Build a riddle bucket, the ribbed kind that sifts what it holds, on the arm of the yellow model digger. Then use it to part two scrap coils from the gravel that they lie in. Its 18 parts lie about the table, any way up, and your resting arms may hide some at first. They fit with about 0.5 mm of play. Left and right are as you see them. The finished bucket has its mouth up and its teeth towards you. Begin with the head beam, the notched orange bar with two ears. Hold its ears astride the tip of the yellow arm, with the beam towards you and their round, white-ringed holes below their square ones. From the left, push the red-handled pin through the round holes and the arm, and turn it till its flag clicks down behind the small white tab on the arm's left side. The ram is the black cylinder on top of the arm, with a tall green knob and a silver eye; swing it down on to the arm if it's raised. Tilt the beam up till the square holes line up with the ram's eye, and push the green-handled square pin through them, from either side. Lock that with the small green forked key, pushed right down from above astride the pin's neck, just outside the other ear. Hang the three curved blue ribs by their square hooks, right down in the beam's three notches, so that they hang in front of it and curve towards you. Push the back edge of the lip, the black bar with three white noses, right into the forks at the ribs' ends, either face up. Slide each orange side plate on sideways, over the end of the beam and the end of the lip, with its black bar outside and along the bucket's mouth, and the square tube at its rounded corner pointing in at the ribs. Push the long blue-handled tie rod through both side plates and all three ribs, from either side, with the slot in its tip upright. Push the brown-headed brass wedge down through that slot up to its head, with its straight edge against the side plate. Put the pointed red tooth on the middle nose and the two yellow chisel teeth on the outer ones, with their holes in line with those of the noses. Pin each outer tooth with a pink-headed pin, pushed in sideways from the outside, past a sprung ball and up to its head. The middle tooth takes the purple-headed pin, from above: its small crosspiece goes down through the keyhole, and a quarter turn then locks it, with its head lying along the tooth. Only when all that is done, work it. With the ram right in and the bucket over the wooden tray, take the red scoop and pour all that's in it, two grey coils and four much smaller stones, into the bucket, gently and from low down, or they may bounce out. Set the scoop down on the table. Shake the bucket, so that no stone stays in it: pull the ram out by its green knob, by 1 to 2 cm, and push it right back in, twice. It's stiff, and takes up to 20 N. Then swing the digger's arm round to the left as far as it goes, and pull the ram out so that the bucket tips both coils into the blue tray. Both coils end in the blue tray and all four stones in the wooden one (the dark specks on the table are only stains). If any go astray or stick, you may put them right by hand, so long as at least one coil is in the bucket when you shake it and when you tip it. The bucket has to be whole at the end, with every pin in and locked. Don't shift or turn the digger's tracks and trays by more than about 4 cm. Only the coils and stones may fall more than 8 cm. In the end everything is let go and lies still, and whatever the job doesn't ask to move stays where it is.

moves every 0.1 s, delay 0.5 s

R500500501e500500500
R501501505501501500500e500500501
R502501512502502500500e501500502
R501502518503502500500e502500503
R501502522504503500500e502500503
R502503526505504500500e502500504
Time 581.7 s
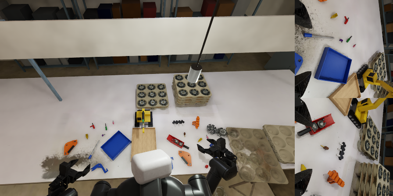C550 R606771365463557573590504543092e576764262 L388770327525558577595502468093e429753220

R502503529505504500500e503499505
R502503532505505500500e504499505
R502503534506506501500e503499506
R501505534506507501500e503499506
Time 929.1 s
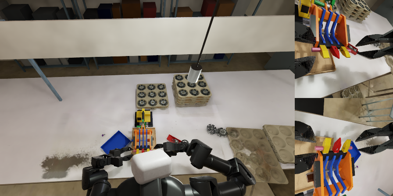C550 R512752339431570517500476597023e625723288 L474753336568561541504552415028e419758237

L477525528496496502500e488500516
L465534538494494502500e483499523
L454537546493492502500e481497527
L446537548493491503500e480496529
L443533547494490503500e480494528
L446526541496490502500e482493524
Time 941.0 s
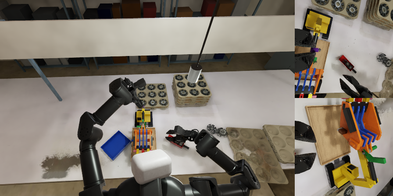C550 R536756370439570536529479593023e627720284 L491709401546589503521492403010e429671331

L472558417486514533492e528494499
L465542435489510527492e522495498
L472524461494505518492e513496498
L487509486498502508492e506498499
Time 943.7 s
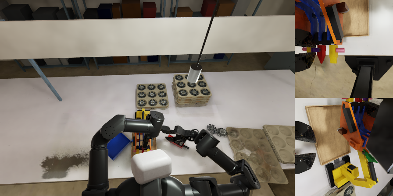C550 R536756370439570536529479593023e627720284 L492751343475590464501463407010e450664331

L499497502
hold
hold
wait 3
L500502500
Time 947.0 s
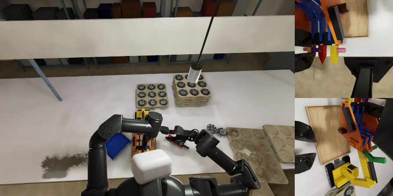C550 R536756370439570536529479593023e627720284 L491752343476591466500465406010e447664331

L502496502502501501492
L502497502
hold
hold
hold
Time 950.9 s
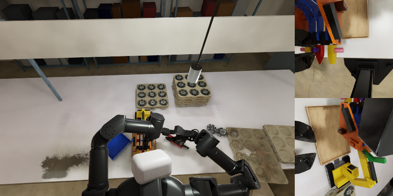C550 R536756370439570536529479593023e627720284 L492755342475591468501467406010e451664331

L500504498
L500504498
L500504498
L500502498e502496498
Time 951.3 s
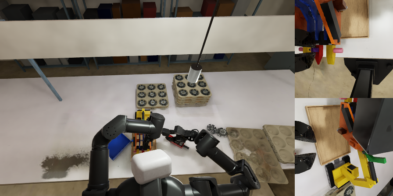C550 R536756370439570536529479593023e627720284 L492756342474591467502467406010e452664330

L499501498e502495498
hold
hold
hold
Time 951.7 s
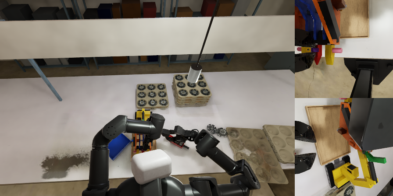C550 R536756370439570536529479593023e627720284 L492757341474591467502467406010e452664331

hold
L500502498
L500503497
L500503497
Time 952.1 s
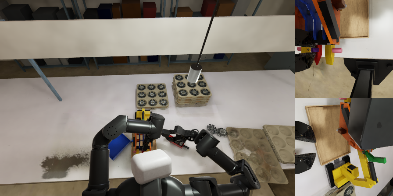C550 R536756370439570536529479593023e627720284 L492758341474591467502467406010e452663330

L500502497
L500501497
L500501497
L500501497
L500501497
L500501497
L500501498
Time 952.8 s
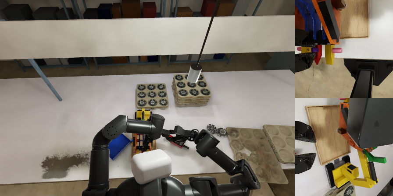C550 R536756370439570536529479593023e627720284 L492758341474591468502467406010e452664330

L500500498
L500500498
L500500497
L500500497
L500500498
L500500498
L500498498
L499496498
L499497498
L500498498
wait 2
L500500498
L500502497
L500503497
L500503496498501500492e503498499
L500503495e504498499
L500503495
L500502495
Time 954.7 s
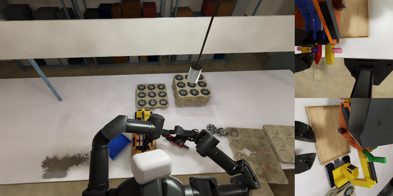C550 R536756370439570536529479593023e627720284 L491758341474591468502467406010e452663330

L500502495
L500502495
L500502495
L500501495
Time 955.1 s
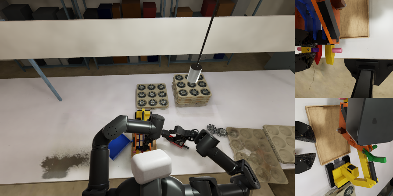C550 R536756370439570536529479593023e627720284 L491759341474591468501467406010e452663330

L500501495
L500501495
L500501495
L500501495
L500501495
L500501495
L500501495
L500501495
L500498496
L499496496
L500496496
L500498497
L500500497
L500500497
L500501496
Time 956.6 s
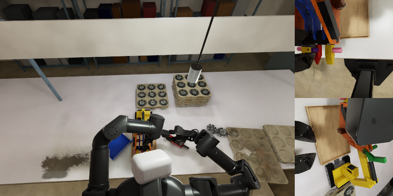C550 R536756370439570536529479593023e627720284 L491759341474591468501467406010e453663330

L500503496
L500504495
L500503495
L500503494
L500504493
L500504493
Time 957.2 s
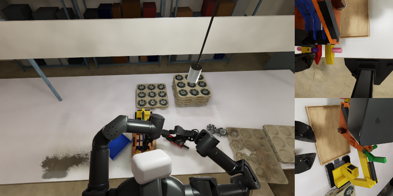C550 R536756370439570536529479593023e627720284 L491758341474591468501467406010e453662330

L500503493
L500502493
L500502493
L500501493
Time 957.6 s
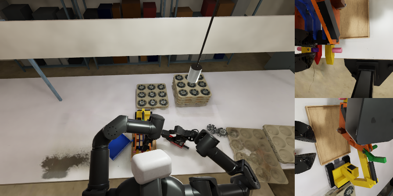C550 R536756370439570536529479593023e627720284 L491759341474591468501467405010e452663330

L500501493
L500501493
L500501493
L500501493
L500501493
L500501493
L500501493
L500501493
L500501493
L500501493
L500501495
L500500496
L500500497499500500492
L500499499
L500499500500500500492
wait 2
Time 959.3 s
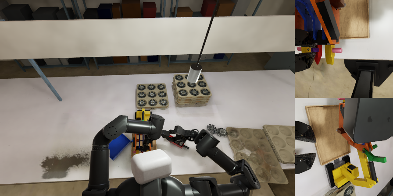C550 R536756370439570536529479593023e627720284 L491760341474591468501467405010e452664330

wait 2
L500500500501505499492
L500500500502510497492
L499500500503515496492
L500500500503518495492
L500500500503519495492
L499500500503518495492
L498500500503518495492
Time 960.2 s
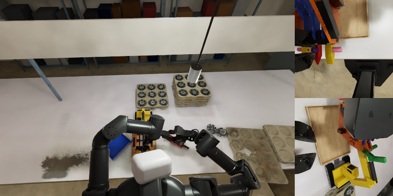C550 R536756370439570536529479593023e627720284 L491760341474592470496468405010e452663330

L498500501502518495492e480500500
L498500501501518496492e479503500
L500500501500518495492
L500500501500518495492
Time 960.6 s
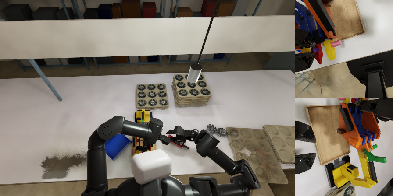C550 R536756370439570536529479593023e627720284 L492760341474595480471473408010e447659329

L498500501501518495492
L498500501501518495492
L498500502500518495492e477504498
L498500502500518495492e477506498
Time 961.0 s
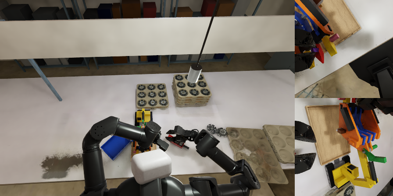C550 R536756370439570536529479593023e627720284 L491760341476597489447478418010e439658328

L500501502500517494492
L499500502501518495492
L499500502501518495492
L499500502500518495492
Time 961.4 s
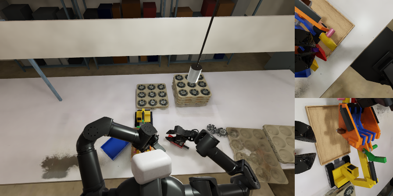C550 R536756370439570536529479593023e627720284 L491760341481598495426482435010e432657326

L499500502500518495492
L499500502500517495492
L500501502500517495492
L500501503500518494492
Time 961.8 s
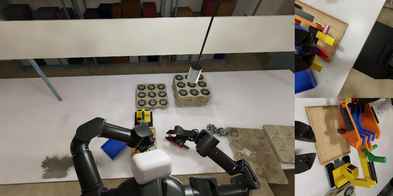C550 R536756370439570536529479593023e627720284 L492760341487599499410488457010e424659325

L500501503500518494492
L499501503501509497492
L500501503
L500500502
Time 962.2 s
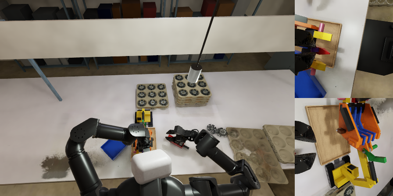C550 R536756370439570536529479593023e627720284 L491760340494600501402494482010e418660323

L500500502
L500500502
L500500502
L500500503
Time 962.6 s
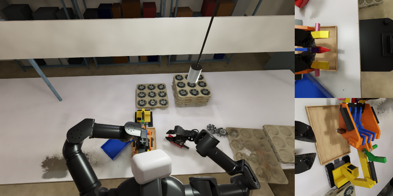C550 R536756370439570536529479593023e627720284 L491760340500600502400500500010e414662322

L500500502
L500500502
L500500502
L500500502
L500500502
L500500502
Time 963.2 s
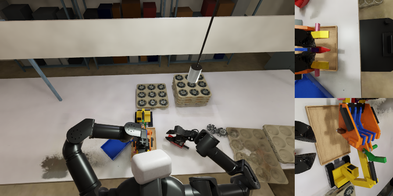C550 R536756370439570536529479593023e627720284 L491760340500600502400500500010e414662322

L500500502500500500522
L500500502500500500522
L500500502500500500519
L500500500500500500508
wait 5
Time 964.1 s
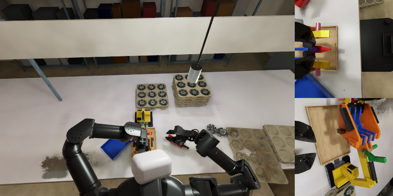C550 R536756370439570536529479593023e627720284 L491760341500600502400500500029e414662322

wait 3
L500492500e499495497
L501476499e499484491
L501471499e500480489
L502481502e500487493
L500494502
hold
hold
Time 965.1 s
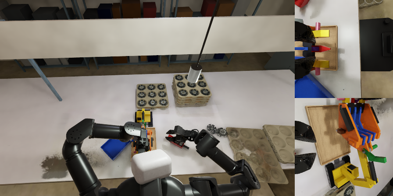C550 R536756370439570536529479593023e627720284 L491758340499600501400499500030e414661321

hold
L502499501e500499500
L505498505502502498500e500499500
L511498511505504496500e500499500
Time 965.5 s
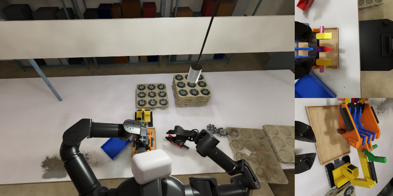C550 R536756370439570536529479593023e627720284 L491752340500600502400500500030e414657319

L516496517507505493500e500499500
L521494521509507492500e500499500
L524491524511509491500e501499500
L528489525512511489500e501499500
L530486525513514489500e501499500
L531483526514515489500e501499500
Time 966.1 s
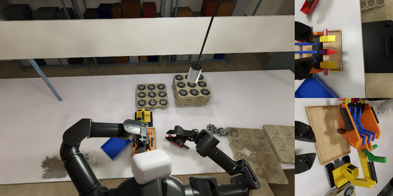C550 R536756370439570536529479593023e627720284 L494752344504600507400504504030e414656319

L532481524514517489500e502499500
L531480521514519490500e502499500
L530479518514520491500e502499500
L527480514514521492500e502499500
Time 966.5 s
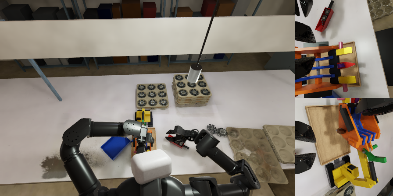C550 R536756370439570536529479593023e627720284 L504748354520596521403516520030e414656319

L523482510513522495500e502499500
L518484507513522497500e502499500
L514487506512522498500e502499500
L507492503511522501500e502499500
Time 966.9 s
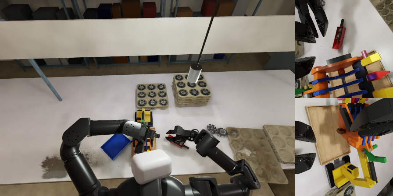C550 R536756370439570536529479593023e627720284 L517740364541585533415522548030e414656319

L500495505510522504500e502499500
L495497505509521506500e502499501
L489500508508518508500e502499500
L484502509507516509500e502499500
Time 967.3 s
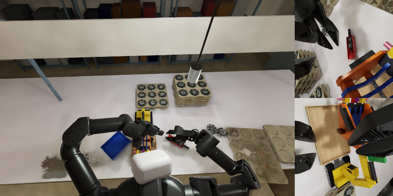C550 R536756370439570536529479593023e627720284 L525733368557576532437515576030e415656319

L479503512506515510500e501499500
L475503514506513511500e501499500
L473502516505510512500e502499500
L472500516504508512500e502499500
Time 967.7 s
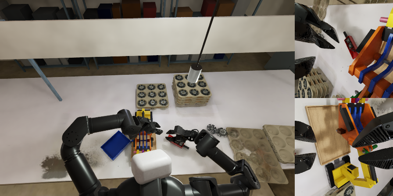C550 R536756370439570536529479593023e627720284 L524732370560576524463500593030e415655319

L471498518504506512500e502499500
L471498517503504511500e501499500
L473496516503503510500e501499500
L475495515502502509500e502499500
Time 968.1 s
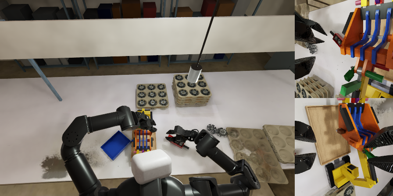C550 R536756370439570536529479593023e627720284 L514734375552583519484487598030e415655319

L478494513502501508500e502499500
L481494512502500507500e502500501
L486495508501500506500e502500501
L490496506500500504500e502500501
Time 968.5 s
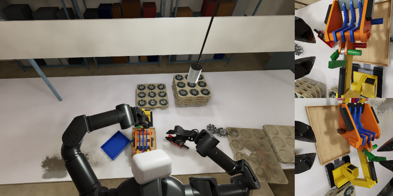C550 R536756370439570536529479593024e627720284 L501734382539590520495481598030e416655319

L495499502e501500500
Le500500500
hold
hold
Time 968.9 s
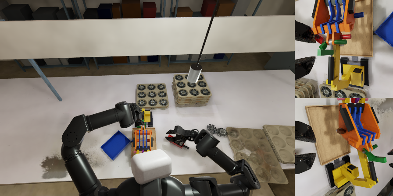C550 R536756370439570536529479593024e627720284 L492732387529593522498478598030e416654319

hold
hold
L501503501
L501505501
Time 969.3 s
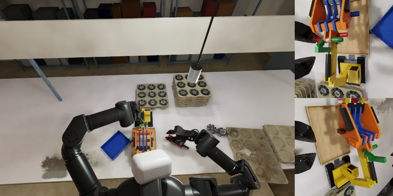C550 R536756370439570536529479593024e627720284 L490731388526594521498478598030e416655319

L502507502
L502507501
L502507501501500500500
L502506501
L501505500
L501504500
L502504501
L502504501
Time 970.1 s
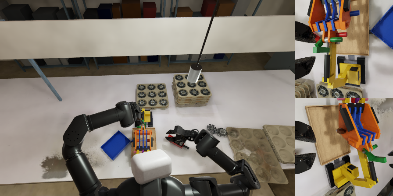C550 R536756370439570536529479593024e627720284 L490733388526594522498478597030e417655320

L502504501
L502505501
L502505501
L502505501
